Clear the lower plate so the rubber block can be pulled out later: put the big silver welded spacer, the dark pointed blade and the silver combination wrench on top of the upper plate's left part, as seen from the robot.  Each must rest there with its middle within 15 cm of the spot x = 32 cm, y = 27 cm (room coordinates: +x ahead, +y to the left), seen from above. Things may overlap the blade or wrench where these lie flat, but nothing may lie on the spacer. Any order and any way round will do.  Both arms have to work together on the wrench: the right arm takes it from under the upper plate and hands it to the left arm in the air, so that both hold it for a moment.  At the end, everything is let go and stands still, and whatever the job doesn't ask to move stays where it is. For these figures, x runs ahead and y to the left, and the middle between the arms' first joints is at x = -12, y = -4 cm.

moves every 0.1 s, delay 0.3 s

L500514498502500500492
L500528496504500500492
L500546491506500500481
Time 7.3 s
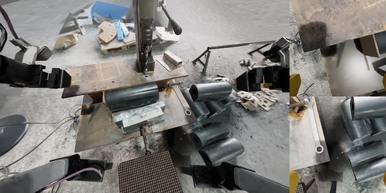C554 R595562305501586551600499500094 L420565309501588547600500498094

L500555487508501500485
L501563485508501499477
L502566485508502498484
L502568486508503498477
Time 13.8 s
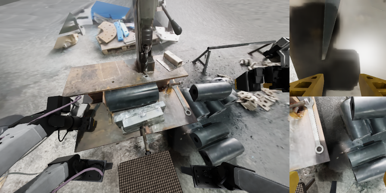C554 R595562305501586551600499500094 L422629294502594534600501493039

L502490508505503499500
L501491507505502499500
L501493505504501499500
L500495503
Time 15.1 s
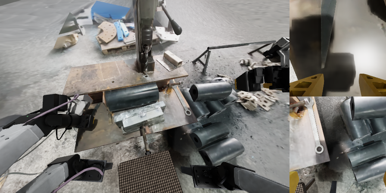C554 R595562305501586551600499500094 L423625298504590543599501489039

L496513496513475499493
L494514495510477499493
L492515494506479499500
L492515492502484499500
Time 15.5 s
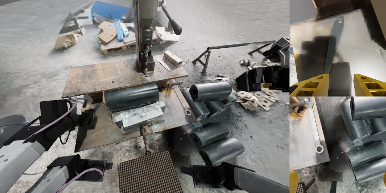C554 R595562305501586551600499500094 L423622302497578563600502502025

L492516491498489500500
L494514491497493500500
L496513492497495500500
L497514492496496500500
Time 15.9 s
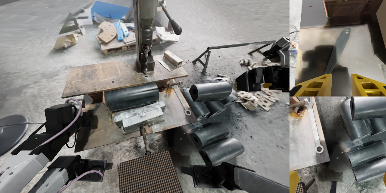C554 R595562305501586551600499500094 L423621304488570570598500518020

L498514492496497501500
L499511494497498501500
L499508496
L499504498
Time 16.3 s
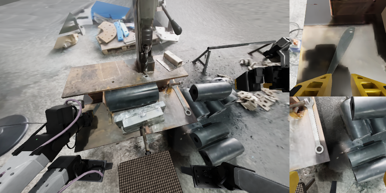C554 R595562305501586551600499500094 L422623303485571569598500522020

L500502499
hold
hold
hold
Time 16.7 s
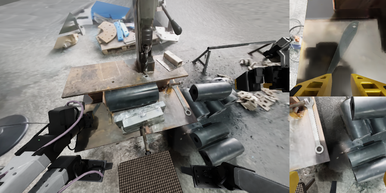C554 R595562305501586551600499500094 L421624302483571568597500523020

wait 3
L497505498495507500505
L494509496490514500505
L492513494484523499510
L494511495483532499507
L496504502485538498511
L496501505487541498508
